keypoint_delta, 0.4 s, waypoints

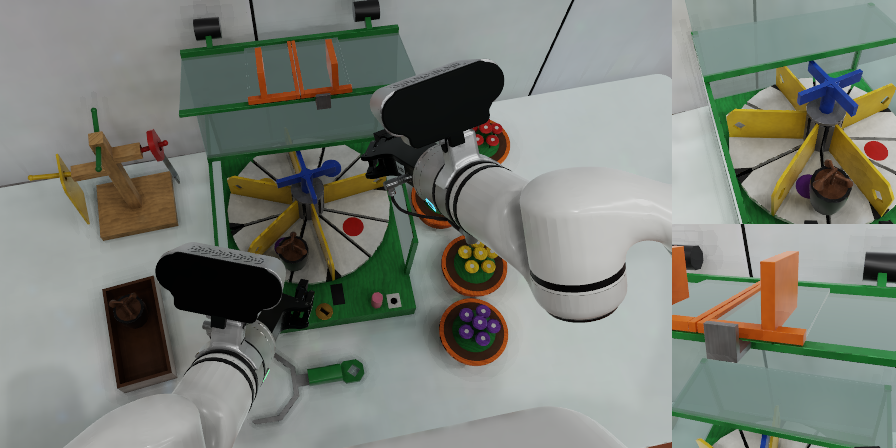R 52 588 377, -30 66 68, 92 0 40, 0. L -63 672 240, 13 74 66, 98 0 -20, 44. Camera 782, 0 90 43, 100 0 0

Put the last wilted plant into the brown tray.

R500500500500500500500500500 L509543556506499498498500501
